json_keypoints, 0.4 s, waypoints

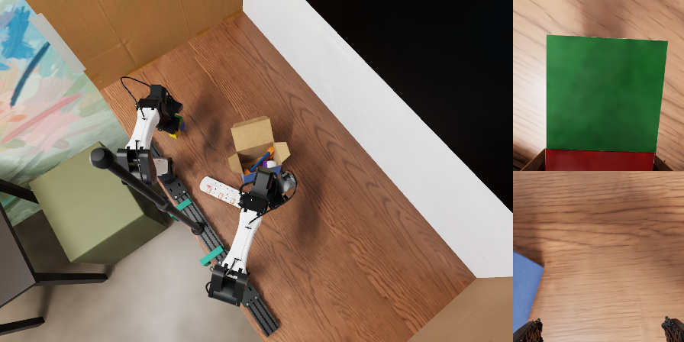R 316 -90 193, 63 -2 -78, -6 -100 -3, 58. L 129 395 117, 15 7 -99, 49 -87 2, 36. Camera 56 -272 1349, 19 24 -95, 81 -59 1
{"right": {"points": [241.3, -88.5, 287.0, 318.8, -51.4, 194.5, 313.9, -129.6, 192.2]}, "left": {"points": [110.2, 386.6, 235.2, 142.4, 370.5, 117.4, 115.0, 419.0, 116.4]}}

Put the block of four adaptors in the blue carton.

{"right": {"points": [241.1, -88.2, 286.9, 318.8, -50.9, 194.4, 313.7, -130.0, 192.2]}, "left": {"points": [104.0, 289.1, 359.4, 136.2, 289.5, 243.4, 129.7, 308.4, 243.3]}}
